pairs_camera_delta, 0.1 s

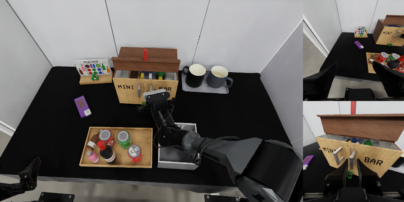R 2 -30 619, -27 -63 73, 96 -24 15, 23. L -365 174 415, -6 -39 92, 100 -8 3, 99. Camera 638, 0 -57 -82

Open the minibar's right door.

R: position x=-6 y=+1 z=+3 rotation rx=-0.5 ry=-0.7 rz=-0.2 grip=-5 | L: position x=+0 y=+0 z=+0
